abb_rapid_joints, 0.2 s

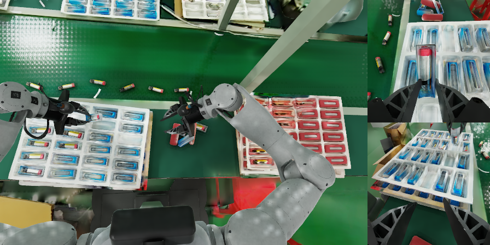R joints -35 -34 17 -97 36 10 64, 344 -47 160, -19 76 -62, 98 21 -5, 47. L joints 71 -28 -68 -94 -12 7 -81, 377 226 148, 2 -62 -78, -100 6 -8, 26. Camera 132 2 971, 26 -14 -95, -4 -99 14
T_ROB_R: MoveAbsJ [-34.8,-33.6,17.2,-97.4,36.1,9.7,63.9], vmax, fine, tool0;
T_ROB_R: g_MoveTo 47.2;
T_ROB_L: MoveAbsJ [70.7,-28.5,-67.8,-94.4,-11.6,6.6,-81.0], vmax, fine, tool0;
T_ROB_L: g_MoveTo 25.6;

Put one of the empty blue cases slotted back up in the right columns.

T_ROB_R: MoveAbsJ [-27.0,-37.0,14.1,-99.4,25.3,25.5,71.9], vmax, fine, tool0;
T_ROB_R: g_MoveTo 47.0;
T_ROB_L: MoveAbsJ [58.6,-25.0,-56.2,-95.6,1.0,12.2,-85.2], vmax, fine, tool0;
T_ROB_L: g_MoveTo 14.4;
